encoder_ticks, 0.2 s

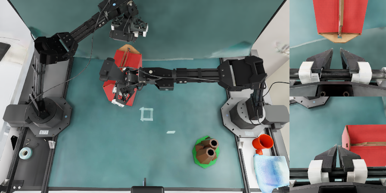R joints -2 25 -21 -10 52 16, 47 125 199, 15 56 -82, 97 -24 1, 0. L joints 38 30 -40 -1 99 142, 306 69 213, -1 0 -100, 24 97 -1, 16. Camera -304 -1 906, 42 1 -91, 0 -100 -1
2029,2333,1809,1929,2641,2226,0,2479,2394,1593,2040,3178,3660,16

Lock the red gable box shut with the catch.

2029,2333,1809,1929,2641,2226,0,2486,2387,1622,2045,3156,3666,18
